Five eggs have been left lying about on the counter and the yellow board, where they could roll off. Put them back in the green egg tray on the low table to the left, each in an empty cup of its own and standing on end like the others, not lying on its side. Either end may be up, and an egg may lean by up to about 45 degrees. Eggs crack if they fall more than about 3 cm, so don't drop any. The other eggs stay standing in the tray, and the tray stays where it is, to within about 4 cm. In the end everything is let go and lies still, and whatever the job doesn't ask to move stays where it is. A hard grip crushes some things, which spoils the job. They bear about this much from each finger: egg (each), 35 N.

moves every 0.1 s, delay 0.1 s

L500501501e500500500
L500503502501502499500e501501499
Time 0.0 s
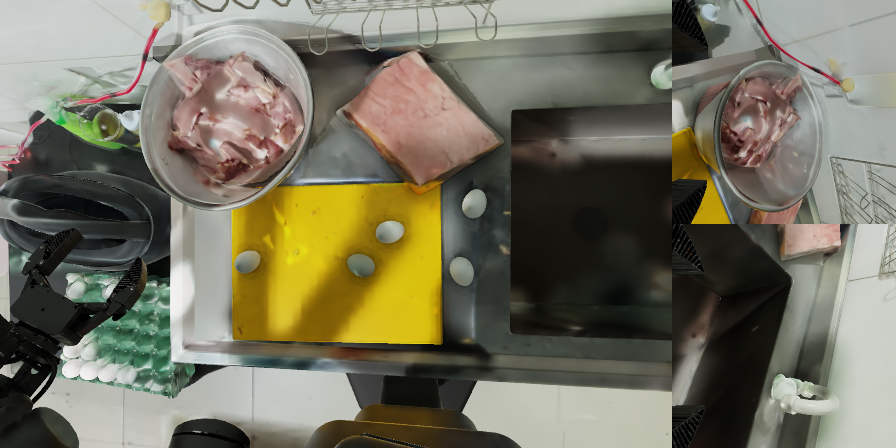C599 R612686242471559576593498537106e579663130 L391653245530557576593501463105e401653135

L501506505502504499500e503501498
L502512506502505498500e505502497
L503517506502507498500e506502497
L504522505502509497500e507503496
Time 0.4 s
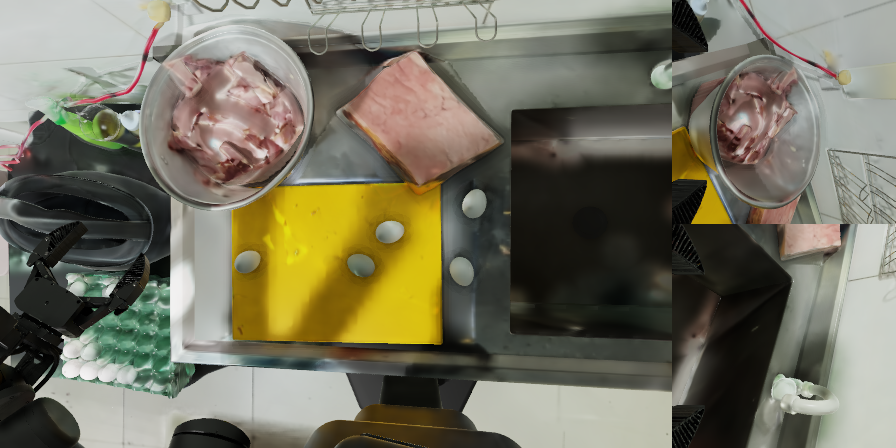C599 R612686242471559576593498537106e579663130 L392656248537554576589501455105e402654134

L506528503502510497500e508503495
L509534500502510498500e510503494
L512539496502511498500e511503493
L516544492501512497500e511502493
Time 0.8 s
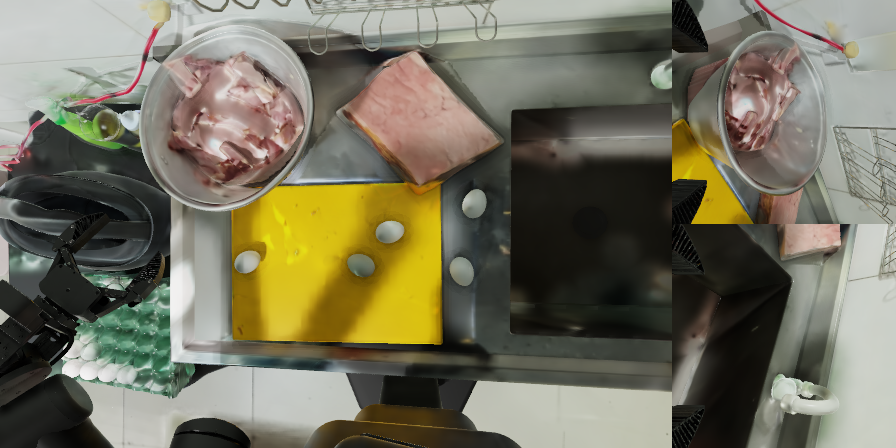C599 R612686242471559576593498537106e579663130 L395668248550550571581502441105e405655132

L519548488500512497500e511502493
L523549483500512498500e511502493
L526548479500512499500e512502493
L528546476499512498500e511502494
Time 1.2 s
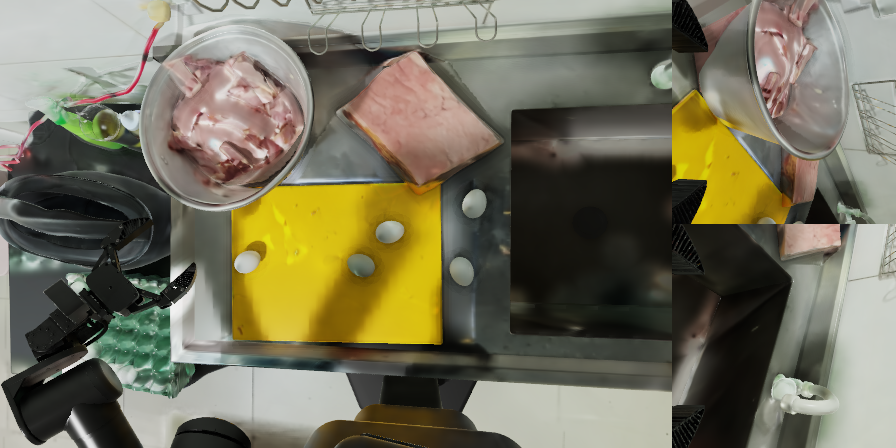C599 R612686242471559576593498537106e579663130 L404687242563548561569502428105e410656129

L529541475499511498500e509501495
L527536475499510498500e508501495
L524529477499509499500e507501496
L518522483499506499500e505501497
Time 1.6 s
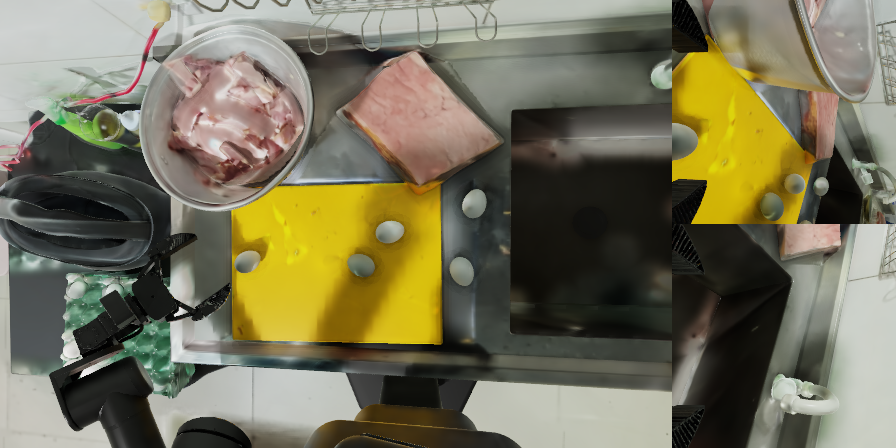C599 R612686242471559576593498537106e579663130 L415701233572547551557501418105e413656128

L511513489500504499500e503500498
L504506495e501500499
L501502498
hold
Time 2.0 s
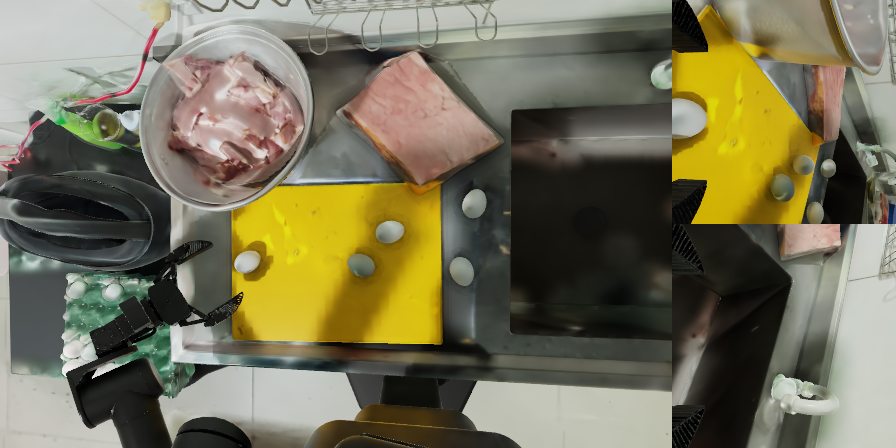C599 R612686242471559576593498537106e579663130 L418705230574547548555500416105e414657128

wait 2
L504512501500502500500e499504505
L510534502500505500500e498513515
L513539503499506499500e498515518
L509521502499503499500e499508511
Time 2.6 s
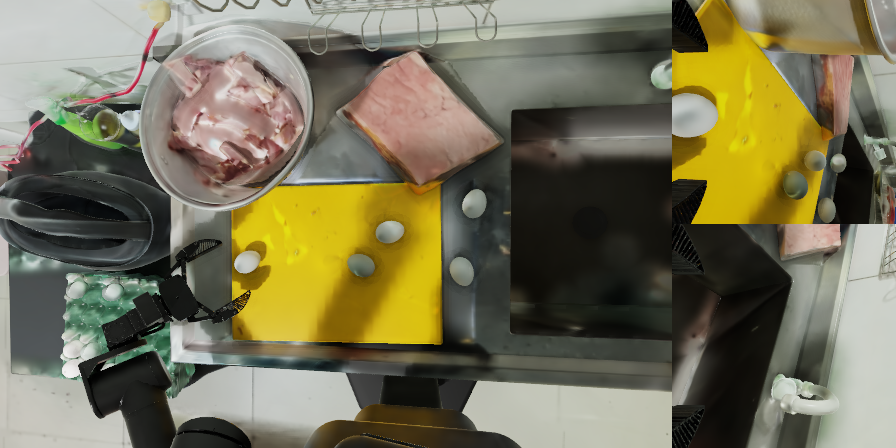C599 R612686242471559576593498537106e579663130 L421715230577547544550500413105e413659130

L502504502
hold
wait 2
L499499501501500500494
L500500501501500500494
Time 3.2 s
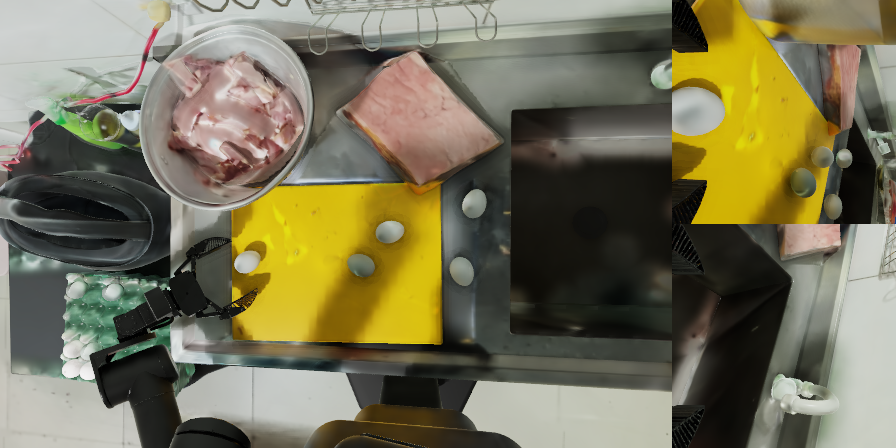C599 R612686242471559576593498537106e579663130 L422716230577547543549500413105e413661132

L500500501500500500494
L500500500500500500488
L500500500500500500488
L500500500500500500488
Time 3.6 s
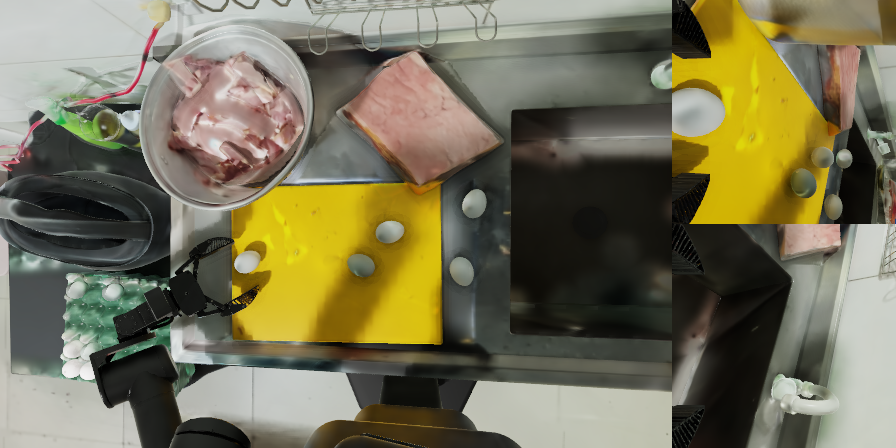C599 R612686242471559576593498537106e579663130 L421716230577547543549500413093e413661132

L500500500500500500488
L500500500500500500488
L500500500500500500488
L500500500500500500488
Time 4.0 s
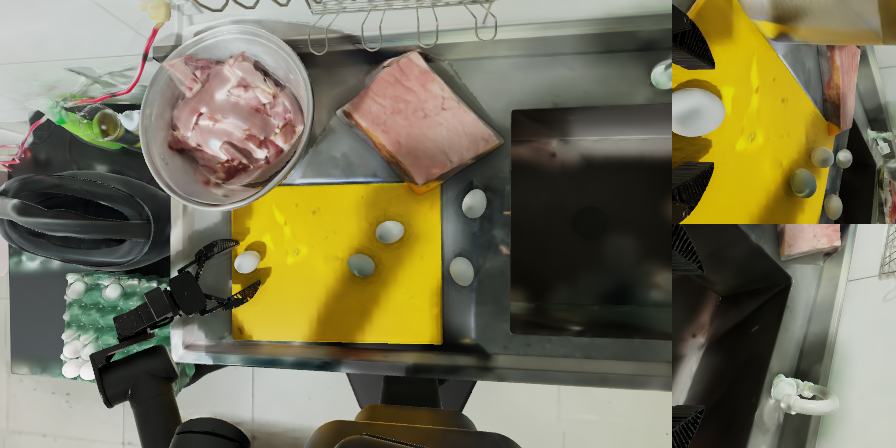C599 R612686242471559576593498537106e579663130 L421716230577547543549500413078e413661132

L500500500500500500488
L500500500500500500488
L500500500500500500488
L500500500500500500488
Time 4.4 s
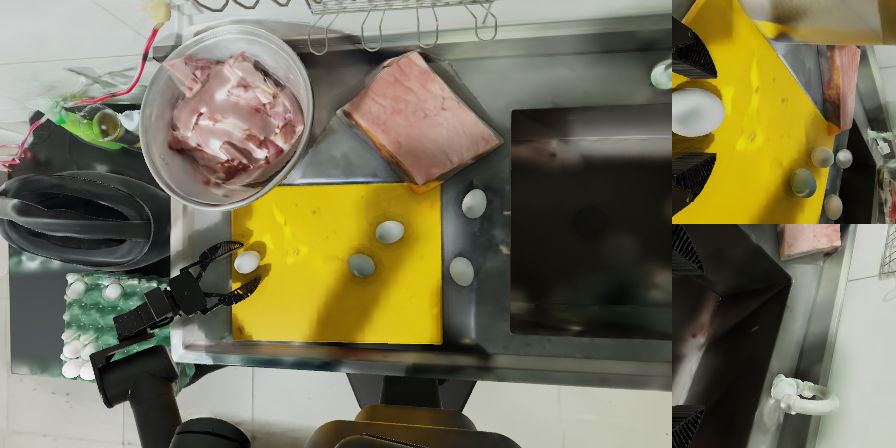C599 R612686242471559576593498537106e579663130 L421716230577547543549500413064e413661132

L500500500500500500488
L500500500500500500488
L500500500500500500488
L500500500500500500488
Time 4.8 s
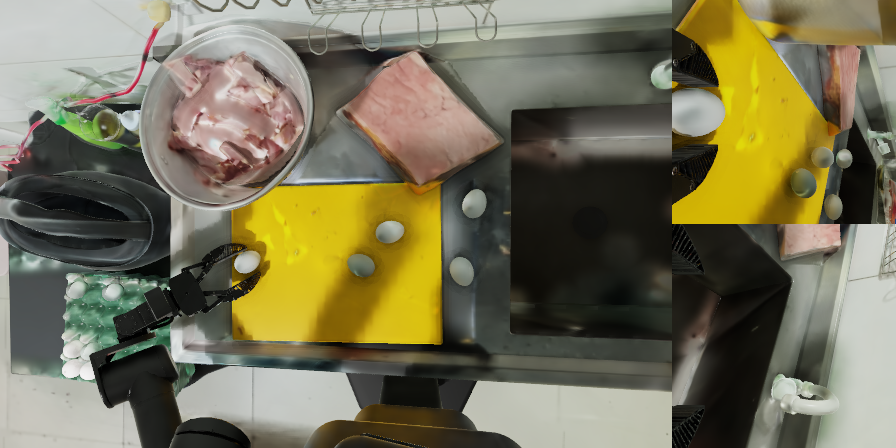C599 R612686242471559576593498537106e579663130 L421716230577547543549500413051e413661132

L500500500500500500488
L500500500500500500488
L500500500500500500488
L500500500500500500488
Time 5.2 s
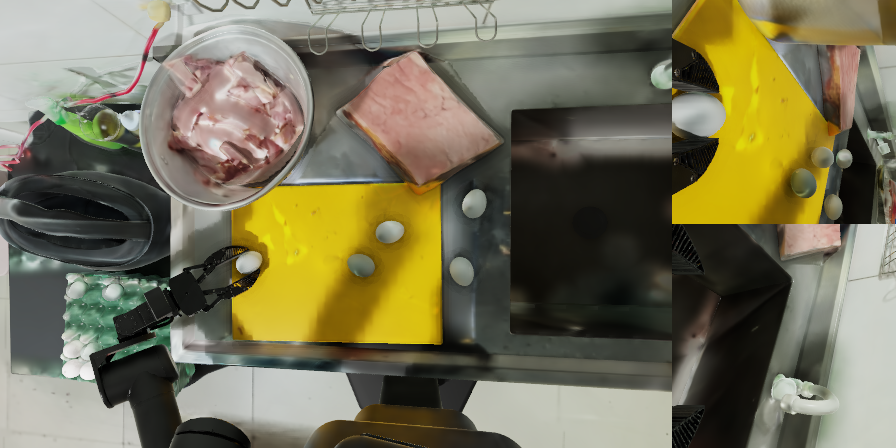C599 R612686242471559576593498537106e579663130 L421716230577547543549500413041e413661132

L500500500500500500494
L500500500500500500494
L499489498500500500494
L497477496500500501504
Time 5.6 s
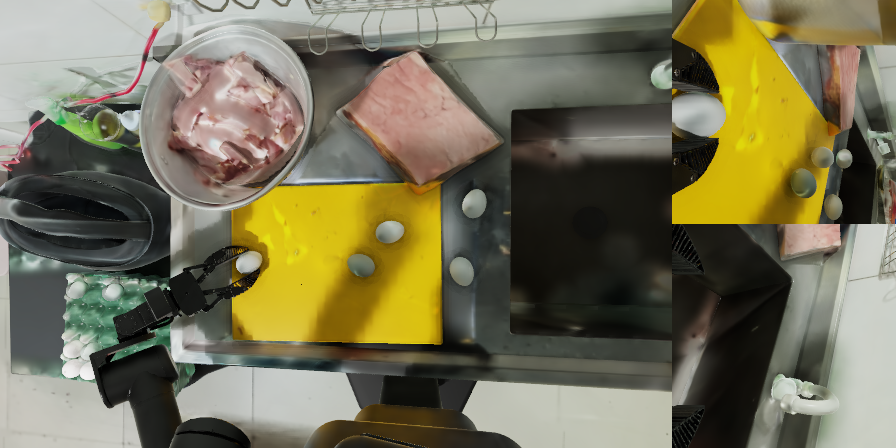C599 R612686242471559576593498537106e579663130 L421715230577547544549500413041e413659130

L489472485497500509500
L482473474494500515500
L479475470493499518500e492457467
L479477470492499518500e494455469
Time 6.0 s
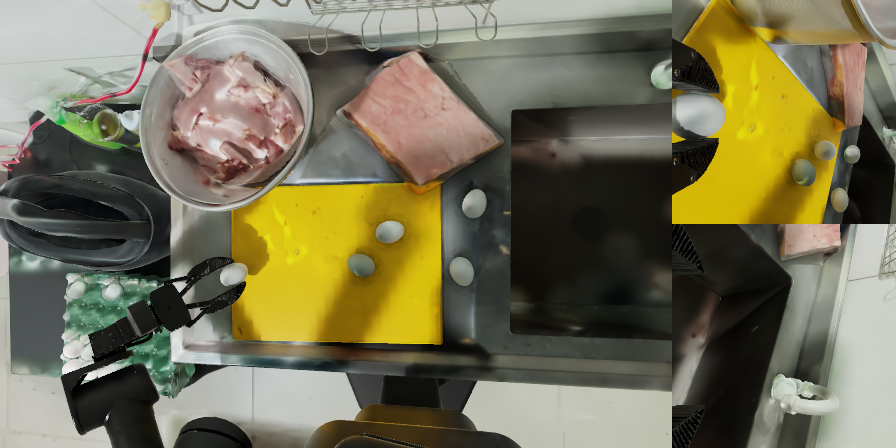C599 R612686242471559576593498537106e579663130 L415704223567562541550503414041e412649122

L479478468492500519500
L479478469493500519500
L483482474494500515500
L486485479494500512500e502470486
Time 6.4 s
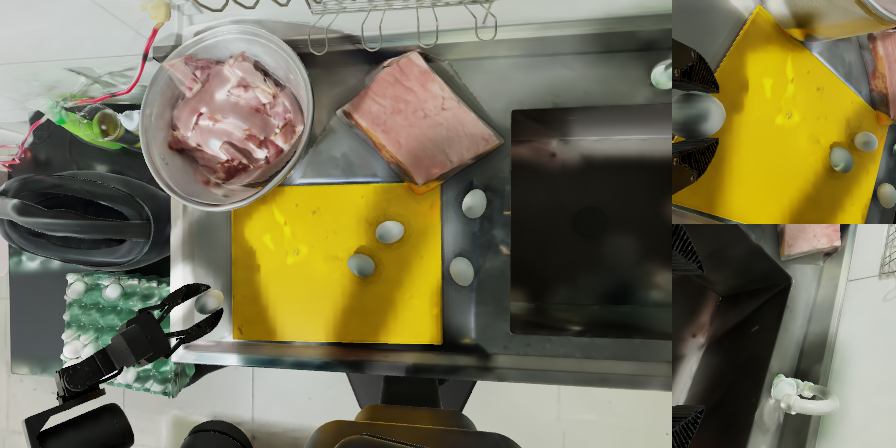C599 R612686242471559576593498537106e579663130 L407696211549580534549507413041e413635113

L492492488497499506500e499480492
L497498495
hold
hold
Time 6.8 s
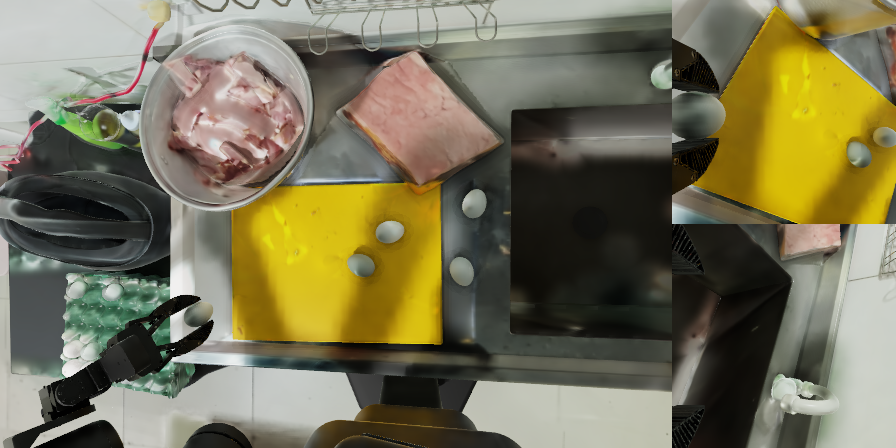C599 R612686242471559576593498537106e579663130 L405694208544584532549507413041e413629110

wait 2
L495503499499500502500e498498501
L480511498499500507500e493496502
L459520495498500513500e487493504
L441528491496501518500e481490507
L428532487495503522500e477488510
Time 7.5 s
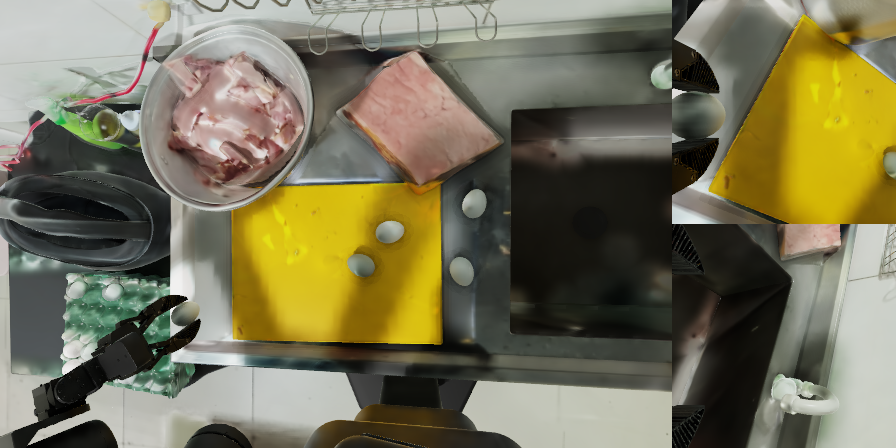C599 R612686242471559576593498537106e579663130 L389701206528591530547514413041e408626112

L419532482494506524500e474486512
L414530477492508525500e473485514
L414526474490511525500e473485516
L418522472489514524500e474485518
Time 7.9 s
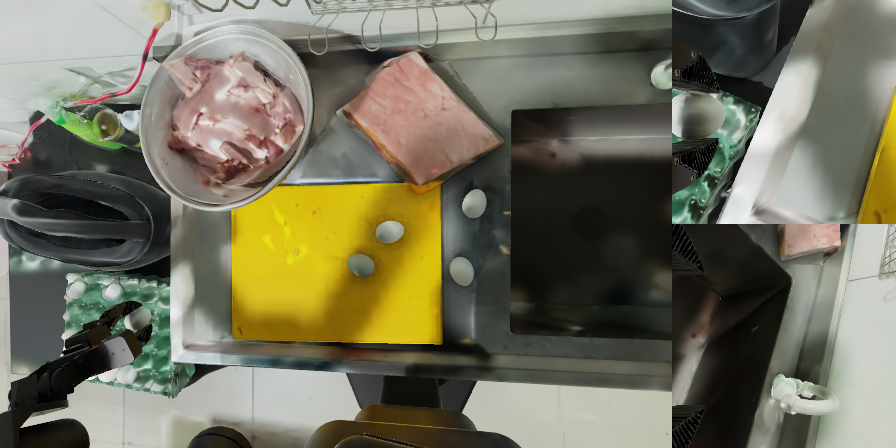C599 R612686242471559576593498537106e579663130 L354713198495598519529520406041e398621117

L424517471488515521500e476486519
L434513471488515518500e478487519
L443509473488514515500e481489517
L455506476489512511500e485492516
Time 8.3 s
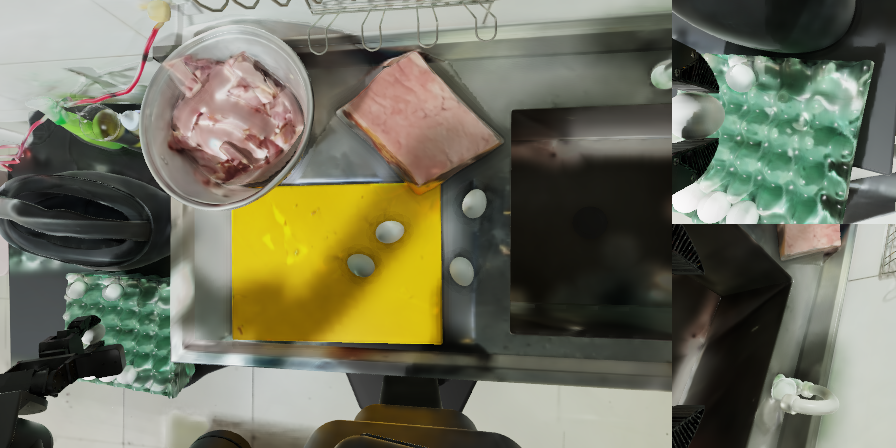C599 R612686242471559576593498537106e579663130 L325719187471595507503508400041e389616124

L468503482492509507500e488494512
L482502489494505504500e493496508
L493501495497502501500e497499504
hold
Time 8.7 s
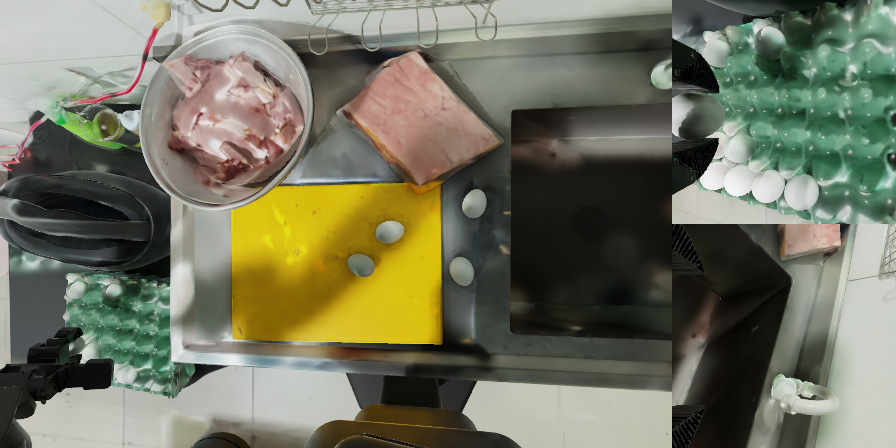C599 R612686242471559576593498537106e579663130 L317720182465594502494500400041e386614128

hold
L499499502
L499499502
L499500502
hold
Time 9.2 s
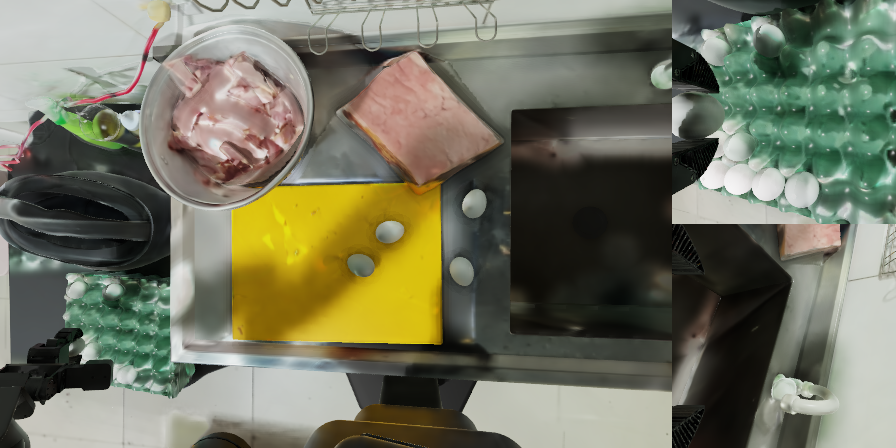C599 R612686242471559576593498537106e579663130 L316720182465594502494500400041e385614128

hold
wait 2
L500506500
L501512500
L501515500
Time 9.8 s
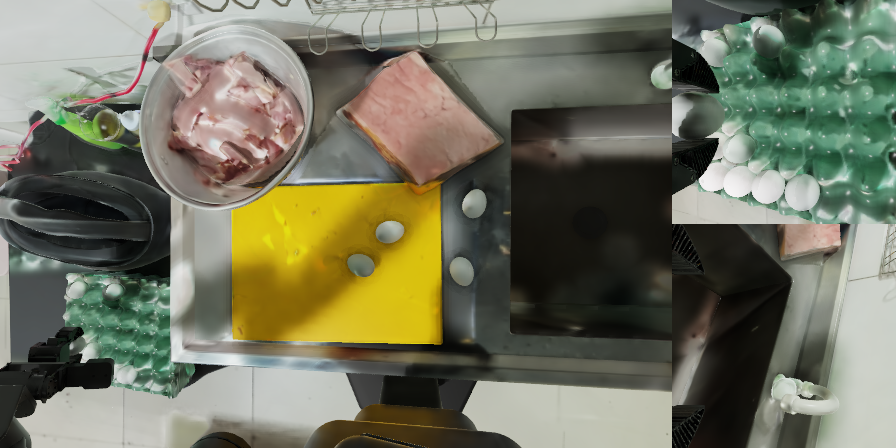C599 R612686242471559576593498537106e579663130 L316722182465594502494500400041e385615129

L501515500499500499500
L501515500
L500515500
L500510499
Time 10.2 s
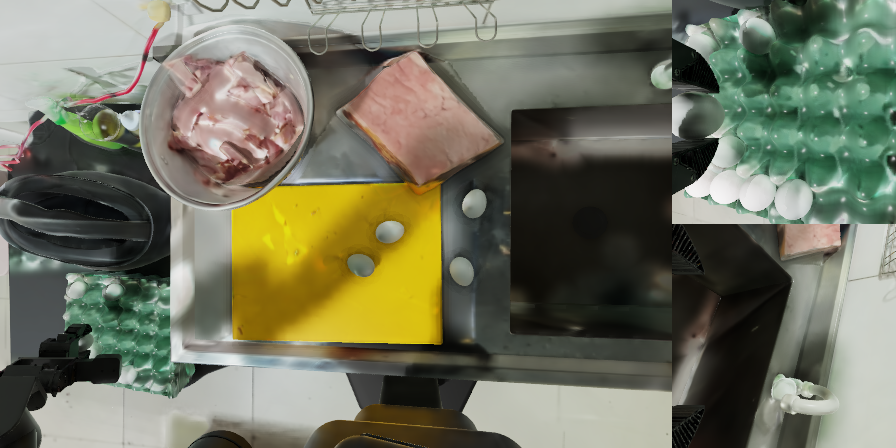C599 R612686242471559576593498537106e579663130 L317728182466594501493499400041e384618131

L501510500
L500513500499499500500
L501515500
L501514500499500499500
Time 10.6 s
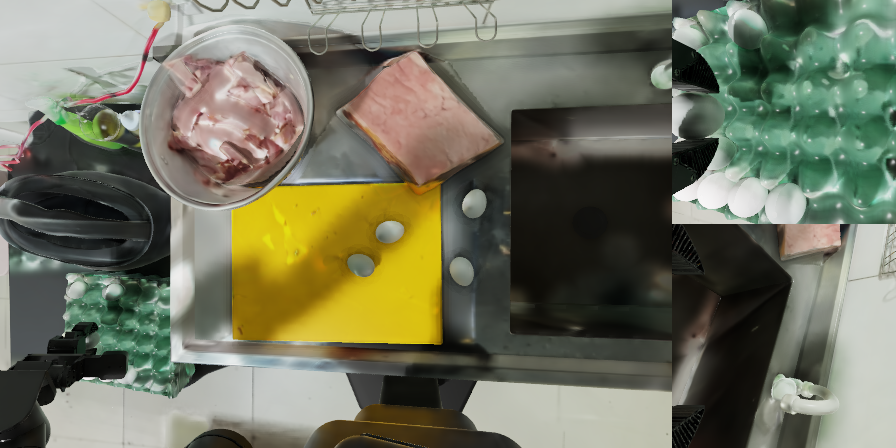C599 R612686242471559576593498537106e579663130 L317733182466594500494498400041e383620133

L501514500
L501513500
L501511500
L500510500499499499500
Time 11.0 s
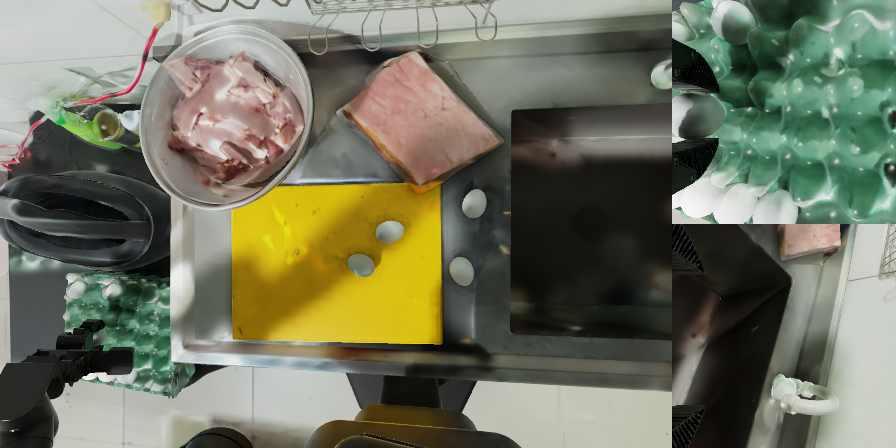C599 R612686242471559576593498537106e579663130 L317738182467594500494498400041e382622135

L500509500
L500508500
L501508499
L500506500
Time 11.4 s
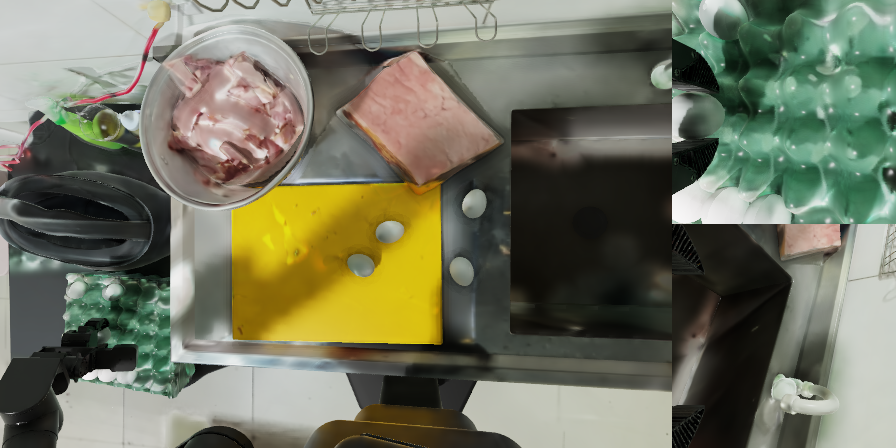C599 R612686242471559576593498537106e579663130 L317741182467595499495497400041e381624137

L500506500
L500505500
L500505500
L500504500
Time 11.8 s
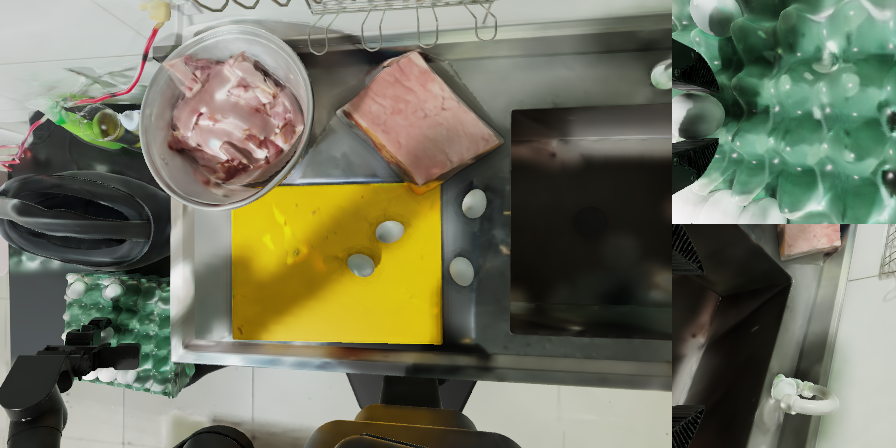C599 R612686242471559576593498537106e579663130 L317744182468595499495497400041e381625138

L500504500
L500504500
L500503500
L500503500499500500500
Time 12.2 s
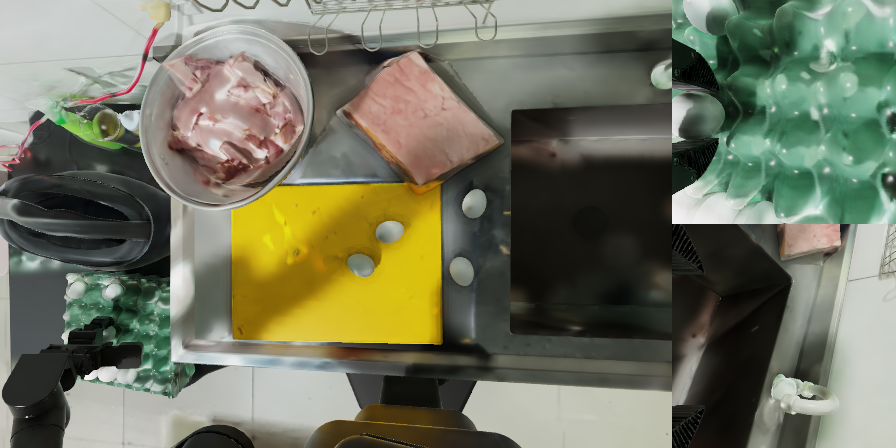C599 R612686242471559576593498537106e579663130 L317745182467595499495497400041e381626139

L500503500
L500503500
L500504499
L499503500
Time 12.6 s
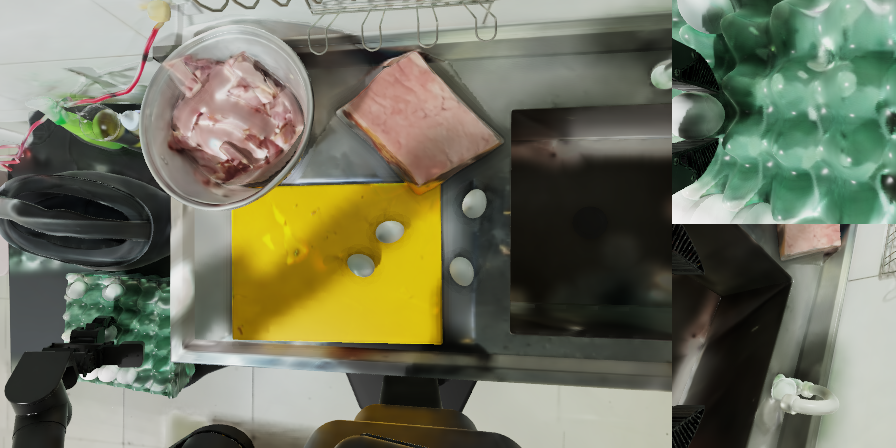C599 R612686242471559576593498537106e579663130 L318746182468595498495496400041e380627140

L499503500
L500503500
L500503500
L500502500
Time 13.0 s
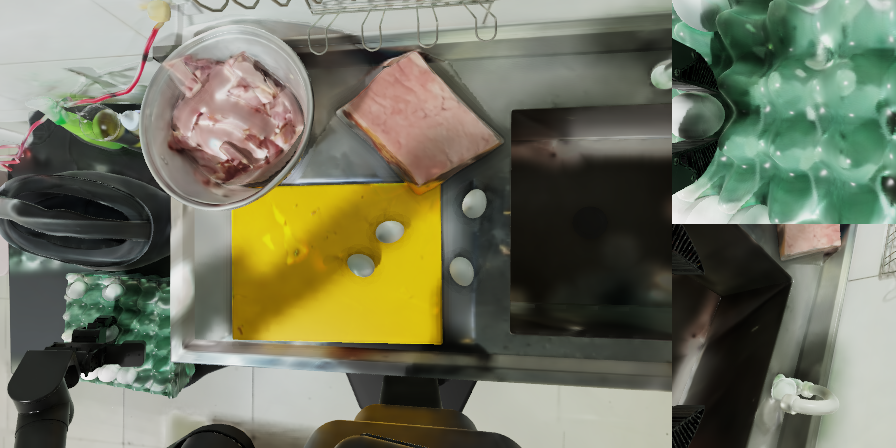C599 R612686242471559576593498537106e579663130 L318747182468595498495496400041e380627140

hold
hold
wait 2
R498500502e500501501
R492502507500498501500e501503504
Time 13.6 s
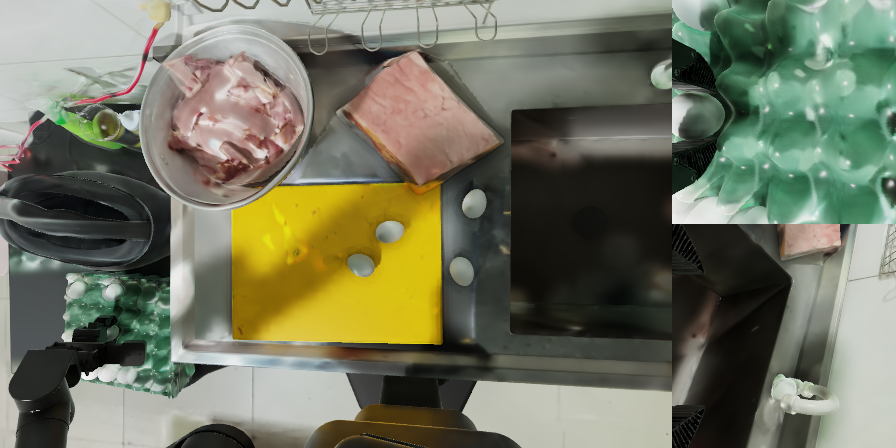C599 R612686242471559576593499537106e579664130 L317748182467595498495496400041e380628140

R482503514501495503500e502506509
R472504522502493504500e503509514
R463504527502491505500e503511518
R453503532502489506500e505512522
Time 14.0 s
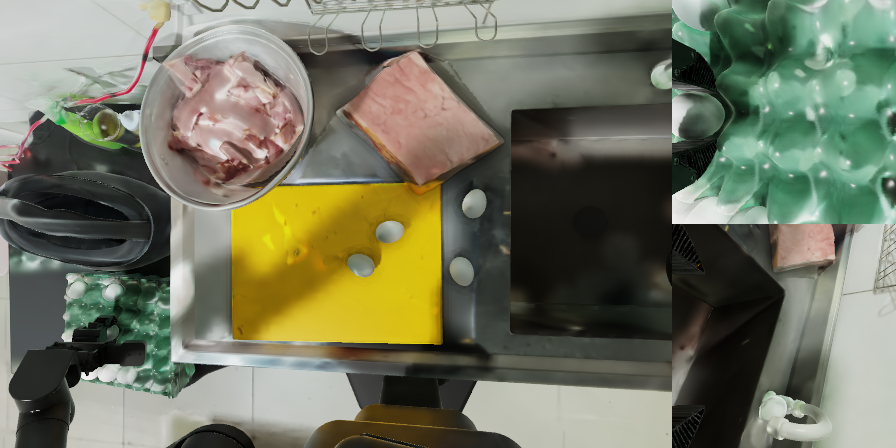C599 R602687249462556574589502545106e580667135 L317748182467595498495496400041e380628140

R445501535503487506500e505513526
R437500535503485506500e505514530
R430498534503483506500e505513533
R424495531502481505500e506513537
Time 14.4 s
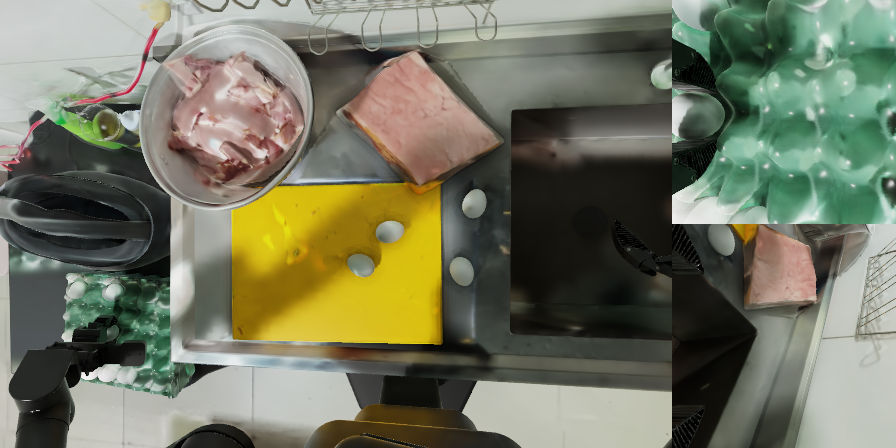C599 R581688261446550567580507559106e581671144 L317748182467595498495496400041e380628140

R420493527502479503500e506511539
R417491522503478502500e505509541
R417492514502478501500e505507541
R418493506502478499500e505505541
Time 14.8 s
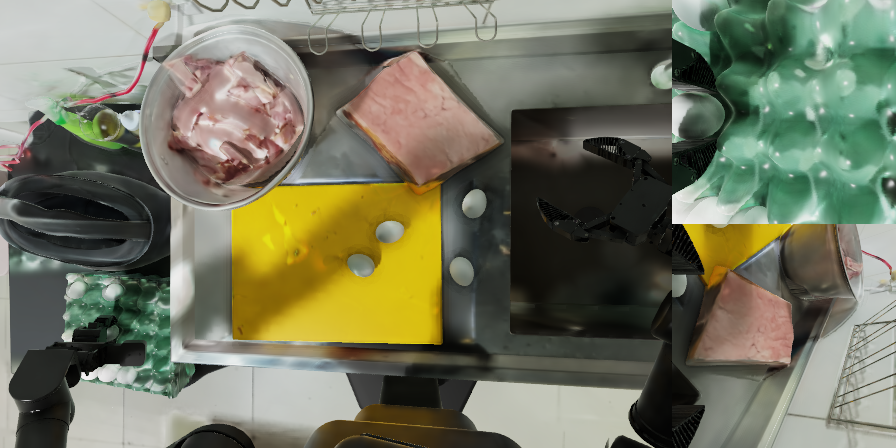C599 R545685272425546547556508582106e584675162 L317748182467595498495496400041e380628140

R420494499502477496500e505502541
R424497492501477495500e505500542
R430500486501477494500e504498540
R439506480502478492500e504496537
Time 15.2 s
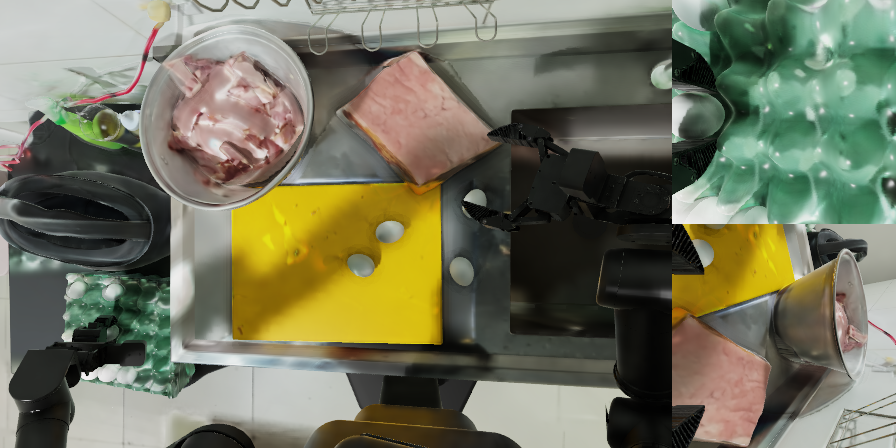C599 R514685269417551522528503596106e585676177 L317748182467595498495496400041e380628140

R447510476502480490500e505494535
R456514473501481489500e505492533
R464516472501482489500e505491532
R474520473501484488500e505490529
